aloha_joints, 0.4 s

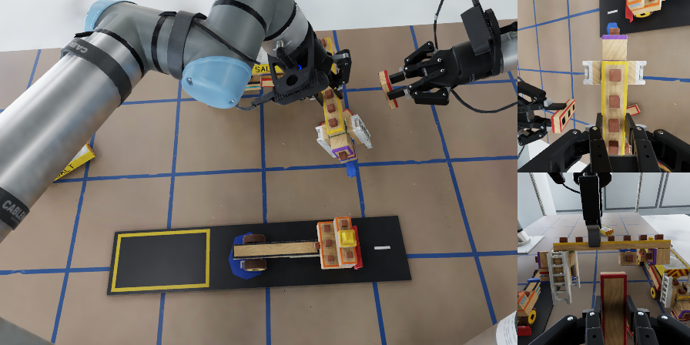R joints 65 -68 87 -71 -36 225, 612 -277 246, 1 88 -47, 100 -1 -1, 31. L joints -113 -118 -72 -67 64 -207, 584 -145 270, 0 -49 -87, -1 87 -49, 31. Camera 197 -27 807, 40 4 -92, -3 -100 -6
[-1.970, -2.060, -1.261, -1.174, 1.113, -3.607, 0.36, 1.130, -1.182, 1.524, -1.246, -0.635, 3.934, 0.35]

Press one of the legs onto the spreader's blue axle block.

[-1.970, -2.060, -1.261, -1.174, 1.113, -3.607, 0.00, 1.241, -1.125, 1.484, -1.380, -0.567, 4.073, 0.00]
